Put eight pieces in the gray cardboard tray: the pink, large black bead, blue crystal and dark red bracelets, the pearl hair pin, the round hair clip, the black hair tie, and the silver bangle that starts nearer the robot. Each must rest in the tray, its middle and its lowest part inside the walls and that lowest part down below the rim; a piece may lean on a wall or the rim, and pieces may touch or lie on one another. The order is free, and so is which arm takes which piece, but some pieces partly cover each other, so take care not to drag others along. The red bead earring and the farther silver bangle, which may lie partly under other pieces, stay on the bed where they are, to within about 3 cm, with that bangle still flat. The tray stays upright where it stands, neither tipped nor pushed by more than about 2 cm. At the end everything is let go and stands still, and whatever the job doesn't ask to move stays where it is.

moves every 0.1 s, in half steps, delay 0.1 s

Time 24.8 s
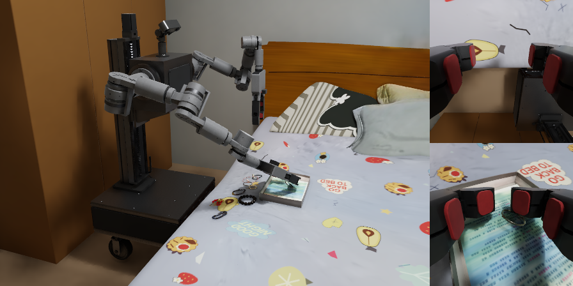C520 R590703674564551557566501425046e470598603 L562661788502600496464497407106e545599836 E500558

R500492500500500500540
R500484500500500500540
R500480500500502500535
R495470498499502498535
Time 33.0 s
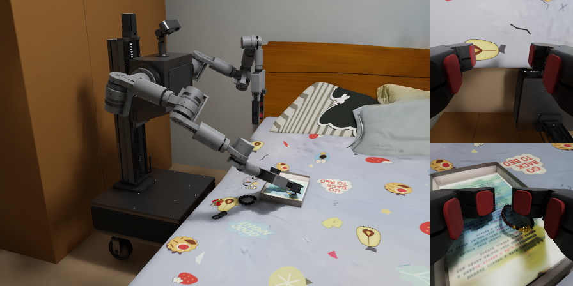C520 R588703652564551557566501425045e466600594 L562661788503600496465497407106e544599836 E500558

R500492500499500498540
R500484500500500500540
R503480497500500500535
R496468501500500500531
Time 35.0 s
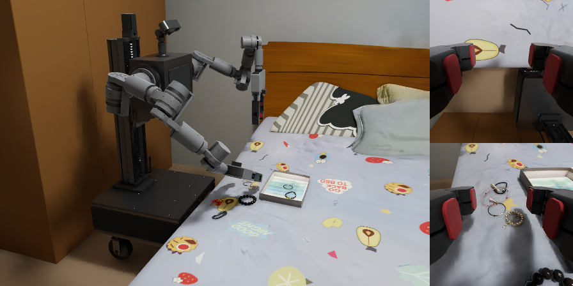C520 R538698671544546577587500451106e451590572 L562661788503600496465497407106e544599836 E500558

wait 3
R490508502
R478514504
R468522505499498498500
R462528506
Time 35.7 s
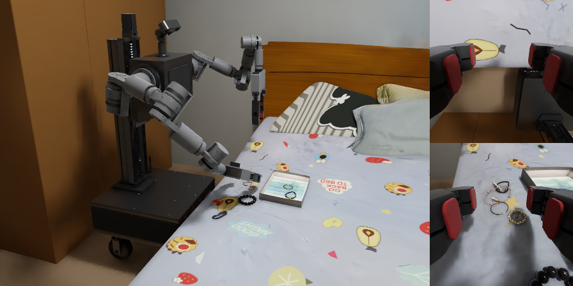C520 R535700671544546577587499451106e450592571 L562661788503600496465497407106e544599836 E500558

R474530503
R487530500
R496524500
R498518501
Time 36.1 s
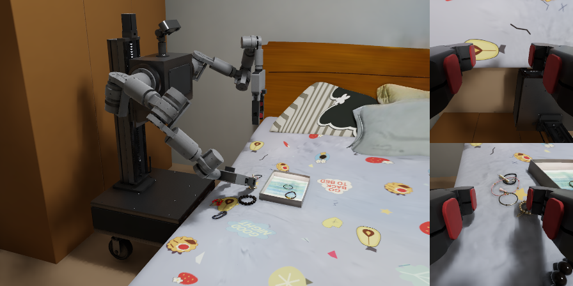C520 R531705671544546577587499451106e448596571 L562661788503600496465497407106e544599836 E500558

R501512502
R498512501
R488508496
R478506491
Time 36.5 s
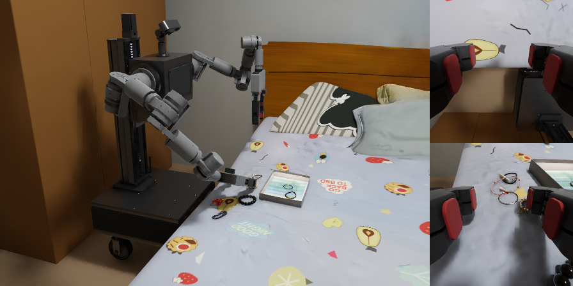C520 R531706672544545578588497452106e447598570 L562661788503600496465497407106e544599836 E500558

R464506490
R452508492501502502500
R441510501499502498500
R434512507497502497500
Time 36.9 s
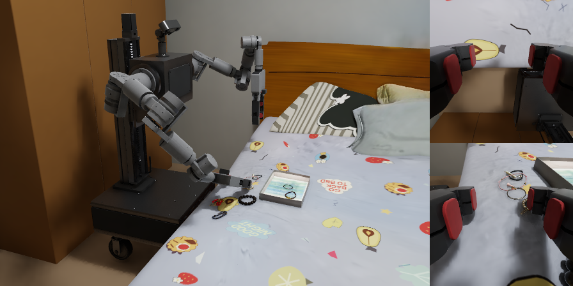C520 R522707672545545578588496452106e442599566 L562661788503600496465497406106e544599836 E500558

R428516514495502493500
R425520517497502491500
R422522520497502491500
R422524520497502491500
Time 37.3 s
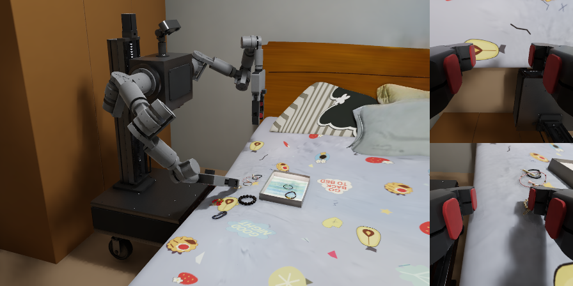C520 R506709677548543576587488452106e429604561 L562661788503600496465497406106e544599836 E500558

R428520520497502492500
R430518519495502493500
R438514517
R445512514
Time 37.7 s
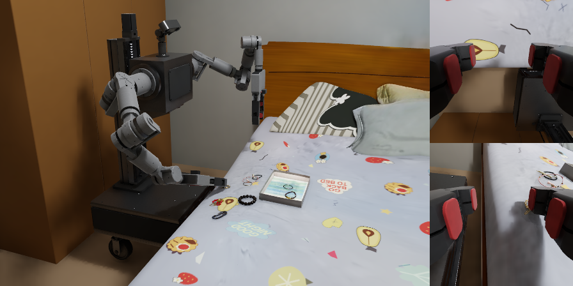C520 R492712681551542575586481452106e417611559 L562661788503600496465497407106e544599836 E500558

R459508511
R470508507
R481508505
R484506504
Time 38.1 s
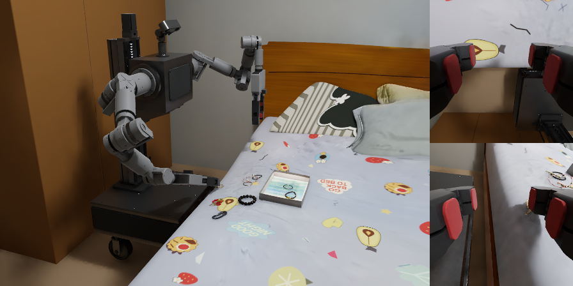C520 R486712684551542575586481452106e411613558 L562661788503600496465497407106e544599836 E500558

R485506501
R487506500
R490506502
R492506501
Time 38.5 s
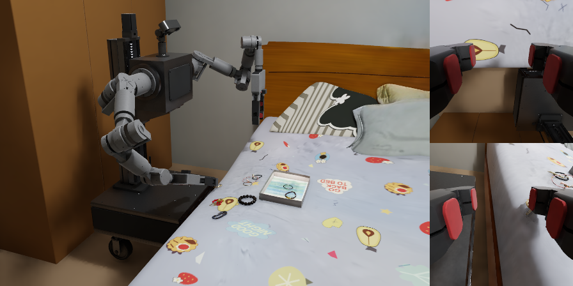C520 R484713684551542575586481452106e409614558 L562661788503600496465497407106e544599836 E500558

R496504500
R497504497
R499504496
R499504498
R499506498
R499506496
R499504496
R497504499
R499504498
R499506498
R499506498
R499504496
R499504496
R497506499
R496506500
R495504498
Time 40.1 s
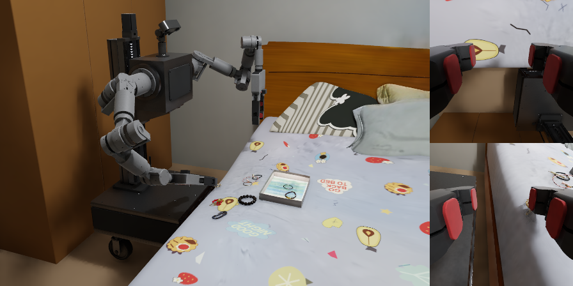C520 R483713685551542575586481452106e409614558 L562661788503600496465497407106e544599836 E500558

R493504498
R494504500
R496504500
R497506497
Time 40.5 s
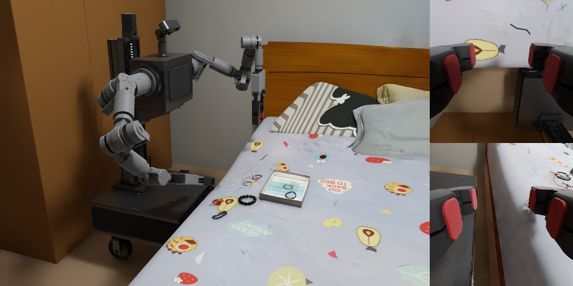C520 R483713685551542575586481452106e408614558 L562661788503600496465497407106e544599836 E500558

R497496497
R497484499
R499476498502496493500
R503470497501492485500
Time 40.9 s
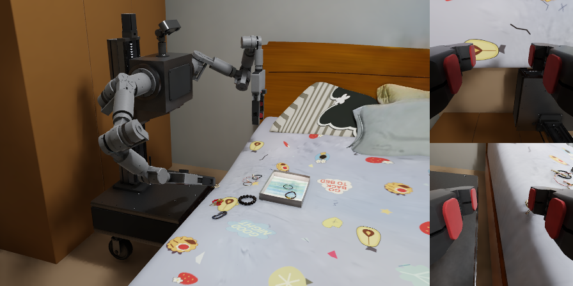C520 R482711684551542575586481452106e408614558 L562661788503600496465497407106e544599836 E500558

R509474501500486472500
R516484498501484461500
R520494501501482457500
R520498503500480455500
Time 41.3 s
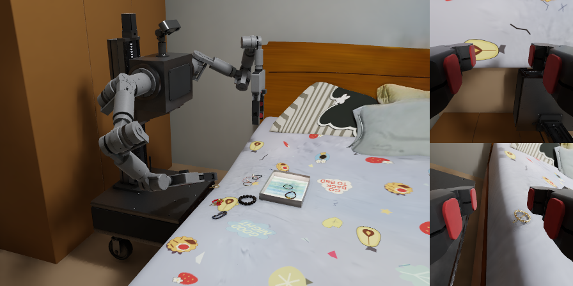C520 R485707683552529581583460462106e409618560 L562661788503600496465497407106e544599836 E500558

R518500504501480457500
R517502505500480460500
R508508504501484468500
R501510504502488476500
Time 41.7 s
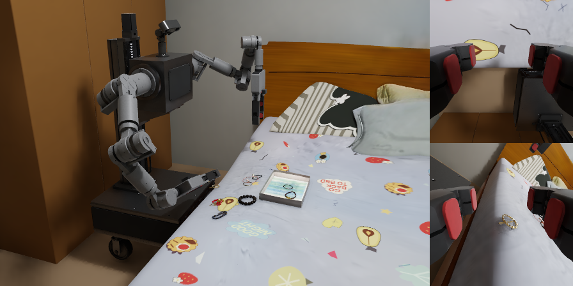C520 R490708683547515587572437472106e413628567 L562661788503600496465497407106e544599836 E500558

R498506505500494489500
R500500504
hold
hold
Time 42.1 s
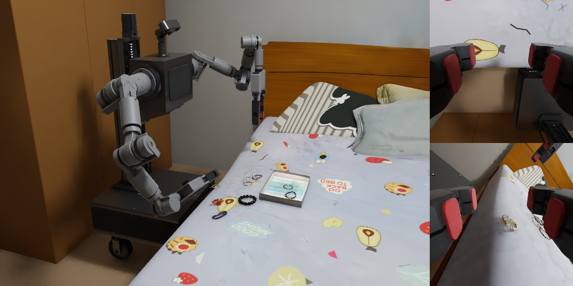C520 R489709684545513588570433474106e415631570 L562661788503600496465497407106e544599836 E500558

hold
R498494501501504508500
R497488499500508517500
R493488498500514530500
R489492498499518539500
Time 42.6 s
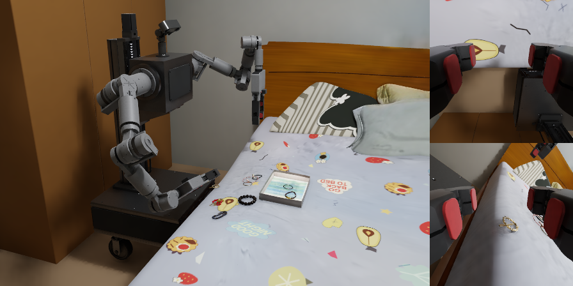C520 R488707684548518586576442470106e412626566 L562661788503600496465497407106e544599836 E500558

R482496498500520545500
R480498497498522548500
R480504497498520546500
R482510498498518541500
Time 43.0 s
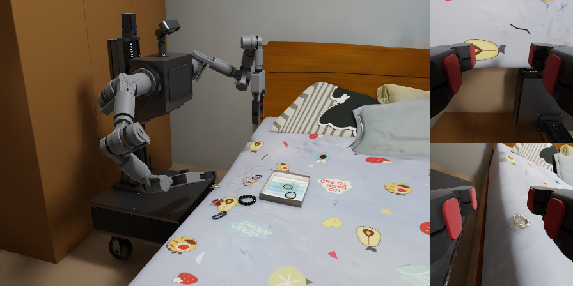C520 R483707685551535579586470458106e408615559 L562661788503600496465497407106e544599836 E500558

R492522496498514530500
R497532497499510520500
R499530498499504509500
R499520503
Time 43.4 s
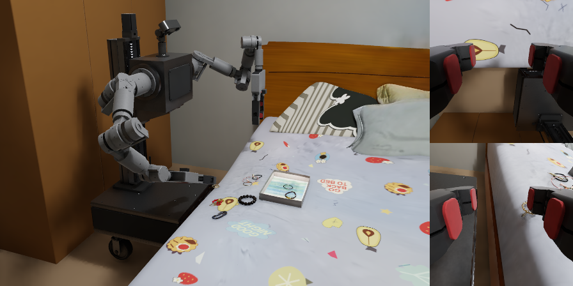C520 R482712684550544574586483452106e408612557 L562661788503600496465497407106e544599836 E500558

R501514502
R498512501
R496508501
R492504503
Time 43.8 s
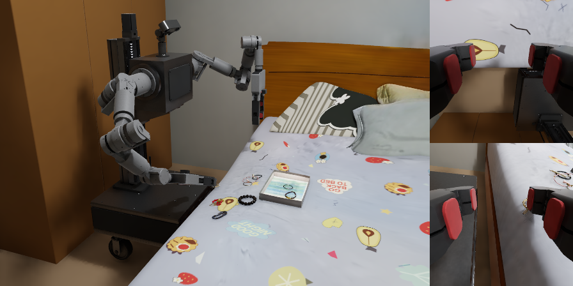C520 R483713685551543575586482452106e409614558 L562661788503600496465497407106e544599836 E500558

R492504501
R492504501
R494502500
R494502500
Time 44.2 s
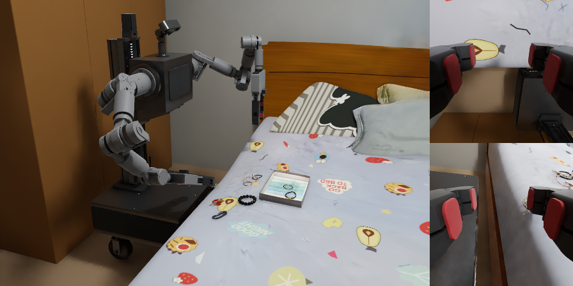C520 R481713685550543575586482452106e408614558 L562661788503600496465497407106e544599836 E500558

R498492501
R500482500
R499474498501498491500
R501468497500494483500
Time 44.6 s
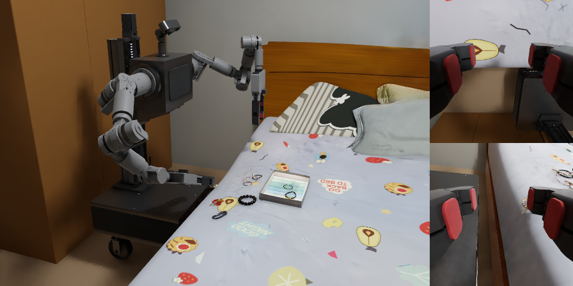C520 R481711685551542575586481452106e407614558 L562661788503600496465497407106e544599836 E500558

R506474500500486472500
R516484498501482463500
R522492501501480457500
R522496502500480455500
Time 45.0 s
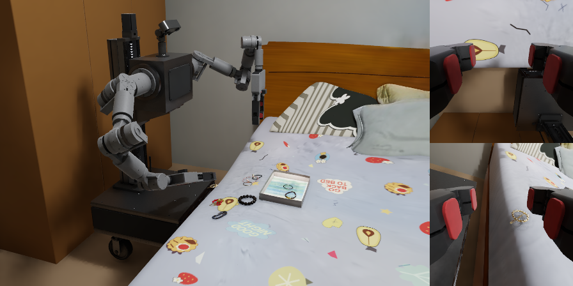C520 R484707684551529581583460462106e408618560 L562661788503600496465497407106e544599836 E500558

R520500503500480455500
R518500504502480459500
R508506505501484468500
R502508506500490477500
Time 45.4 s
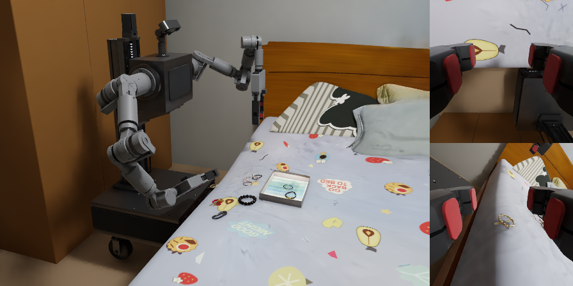C520 R489708683547515587572437472106e412628567 L562661788503600496465497407106e544599836 E500558

R498506505500494489500
hold
hold
hold
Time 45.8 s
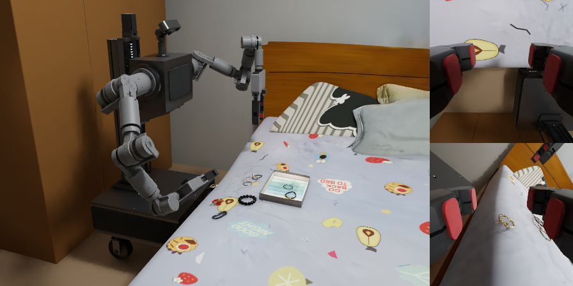C520 R488709684545513588570433474106e414631570 L562661788503600496465497407106e544599836 E500558

hold
R505498496500500500460
R508498493500500500460
R515498488500500500511
R518498485
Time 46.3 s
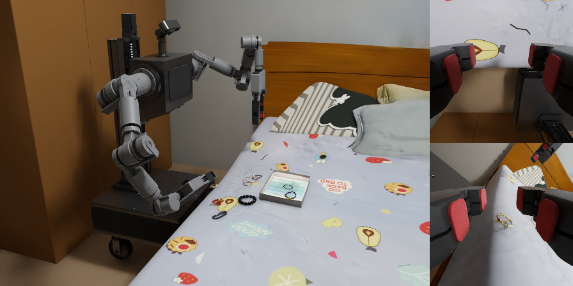C520 R489709683545513588570434474067e415631570 L562661788503600496465497407106e544599836 E500558

R520500486
R520504486500500500512
R516506492
R511508496500500500505
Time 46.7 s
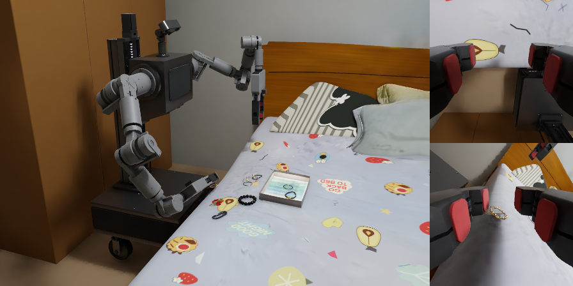C520 R493709680545513588570434474062e417631571 L562661788503600496465497407106e544599836 E500558

R506504498500500500506
hold
R500500500500500500510
hold
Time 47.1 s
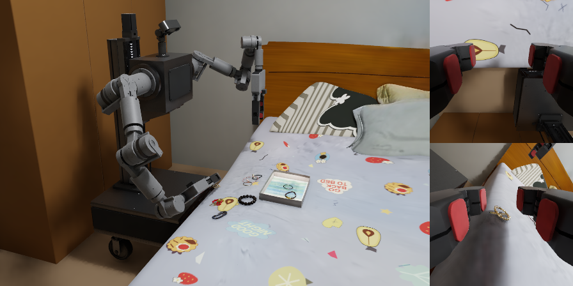C520 R494710680545513588570433474065e418632571 L562661788503600496465497407106e544599836 E500558

hold
R500500500500500500513
hold
R500500500500500500505
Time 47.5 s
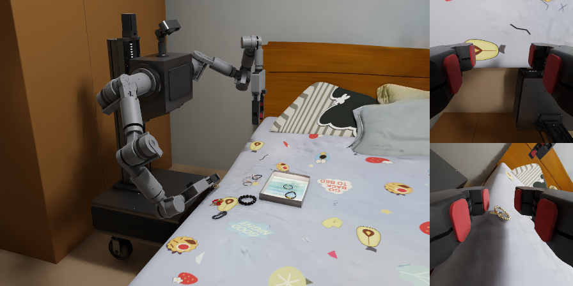C520 R494710680545513588570433474065e418632571 L562661788503600496465497407106e544599836 E500558

hold
hold
R500500500500500500511
hold
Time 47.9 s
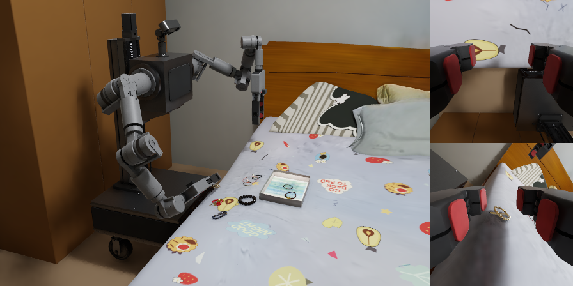C520 R494710680545513588570433474065e418632571 L562661788503600496465497407106e544599836 E500558

hold
R500500500499500498511
hold
R500500500500500500506
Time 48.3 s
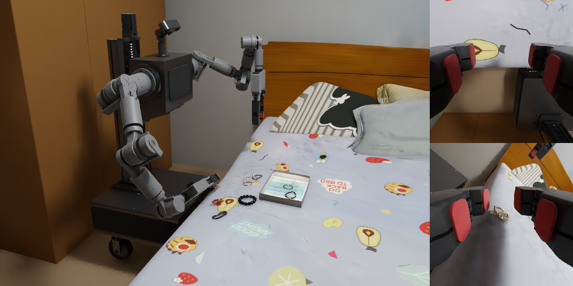C520 R494710680546513588569433474066e418632571 L562661788503600496465497407106e544599836 E500558

hold
hold
R500500500500500500510
hold
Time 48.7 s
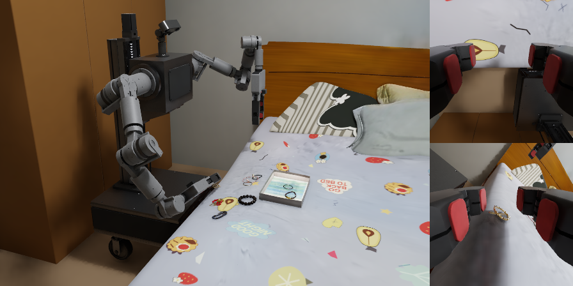C520 R494710680546513588570433474065e418632571 L562661788503600496465497407106e544599836 E500558

hold
R500500500500500500511
hold
R500500500500500500506
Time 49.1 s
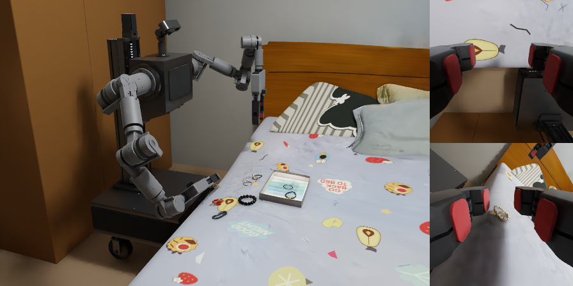C520 R494710680546513588570433474066e418632571 L562661788503600496465497407106e544599836 E500558

hold
hold
R500500500500500500510
hold
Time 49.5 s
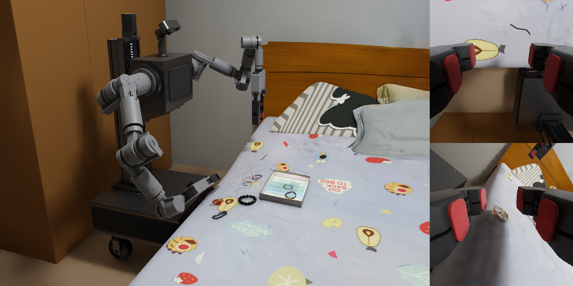C520 R494710680546513588570433474065e418632571 L562661788503600496465497407106e544599836 E500558

hold
R500500500500500500512
hold
R500498500500500500505
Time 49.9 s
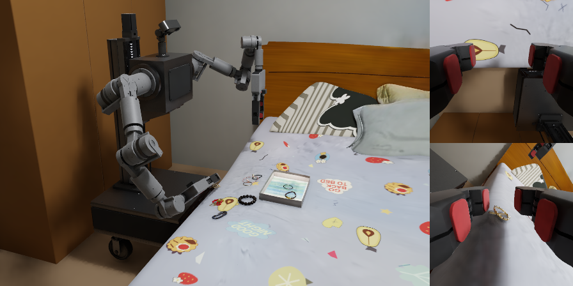C520 R494710680546513588570433474065e418632571 L562661788503600496465497407106e544599836 E500558

hold
hold
R500500500500500500511
hold
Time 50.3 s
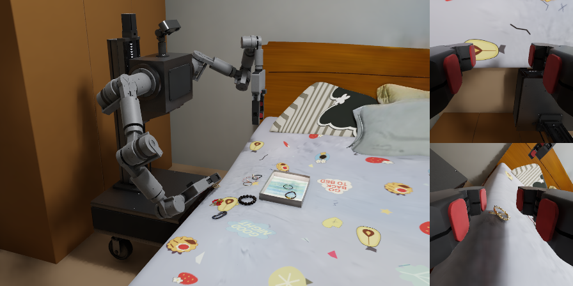C520 R494710680546513588570433474064e418632571 L562661788503600496465497407106e544599836 E500558

hold
R500500500500500500511
hold
R500500500500500500507
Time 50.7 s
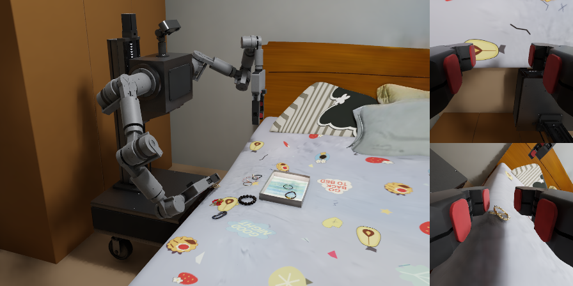C520 R494710680546513588570433474065e418632571 L562661788503600496465497407106e544599836 E500558

hold
hold
R500502500500500500510
hold
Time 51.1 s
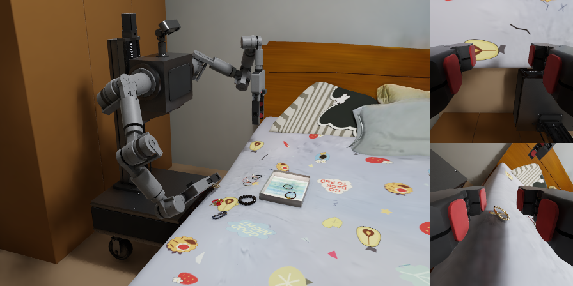C520 R494710680546513588570433474064e418632571 L562661788503600496465497407106e544599836 E500558

hold
R500500500500500500511
hold
R500500500500500500507
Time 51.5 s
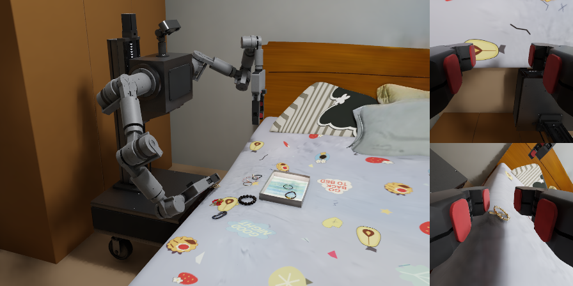C520 R494710680546513588570433474066e418632572 L562661788503600496465497407106e544599836 E500558

hold
hold
R500500500500500500508
hold
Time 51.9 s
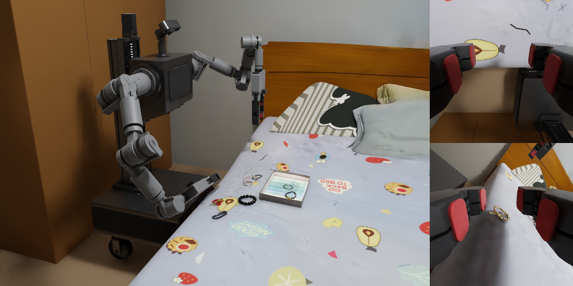C520 R494710680546513588570433474064e418632572 L562661788503600496465497407106e544599836 E500558

hold
R500500500500500500511
hold
R500500500500500500506
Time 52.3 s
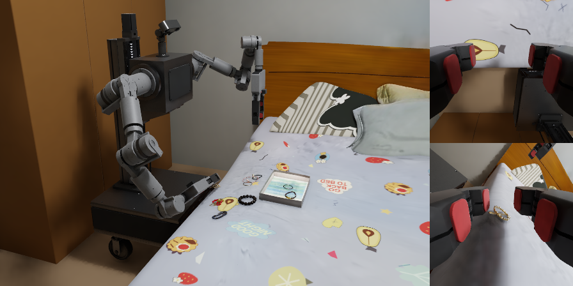C520 R494710680546513588570433474065e418632572 L562661788503600496465497407106e544599836 E500558

hold
hold
R500500500500500500510
hold
